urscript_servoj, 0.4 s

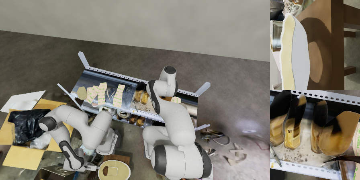R joints 1 -39 0 -158 -1 121 45, 336 -206 663, 2 -1 -100, 1 -100 1, 77. L joints 72 83 34 -134 -41 140 15, -256 278 208, -4 -85 -52, 4 52 -85, 59. Camera -127 -27 1527, 46 3 -89, 9 -100 2
servoj([0.0122, -0.6745, 0.0051, -2.7512, -0.0111, 2.1040, 0.7920]) # right
rq_move(2) # right
servoj([1.2600, 1.4463, 0.5894, -2.3317, -0.7090, 2.4465, 0.2546]) # left
rq_move(62) # left

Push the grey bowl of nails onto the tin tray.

servoj([1.0716, 1.1749, 0.8038, -2.5068, -0.6269, 2.3207, 0.2780]) # left
rq_move(58) # left
